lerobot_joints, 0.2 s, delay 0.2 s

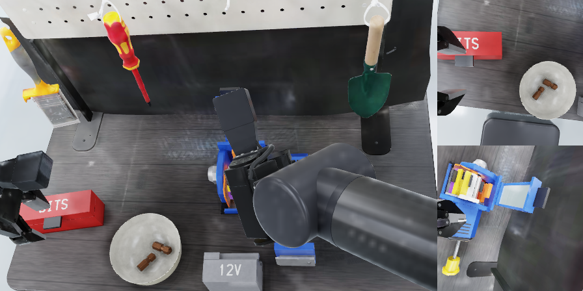R joints -59 -32 93 -85 -94 22 -49, 537 -99 145, 64 3 -77, 26 -95 18, 0. L joints -32 50 -55 -93 -10 39 -64, 437 291 117, 3 -18 -98, -98 -18 0, 50. Camera 154 -200 856, 49 23 -84, 12 -97 -19
{"right_j1.pos": -59.1, "right_j2.pos": -32.1, "right_j3.pos": 92.7, "right_j4.pos": -85.3, "right_j5.pos": -94.0, "right_j6.pos": 22.4, "right_j7.pos": -49.4, "right_grip.pos": 0, "left_j1.pos": -31.7, "left_j2.pos": 50.1, "left_j3.pos": -55.2, "left_j4.pos": -92.8, "left_j5.pos": -10.4, "left_j6.pos": 38.9, "left_j7.pos": -63.9, "left_grip.pos": 47}

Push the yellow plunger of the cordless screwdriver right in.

{"right_j1.pos": -65.1, "right_j2.pos": -35.0, "right_j3.pos": 100.1, "right_j4.pos": -86.6, "right_j5.pos": -83.5, "right_j6.pos": 30.6, "right_j7.pos": -41.4, "right_grip.pos": 0, "left_j1.pos": -31.7, "left_j2.pos": 50.1, "left_j3.pos": -55.2, "left_j4.pos": -92.8, "left_j5.pos": -10.4, "left_j6.pos": 38.9, "left_j7.pos": -63.9, "left_grip.pos": 47}
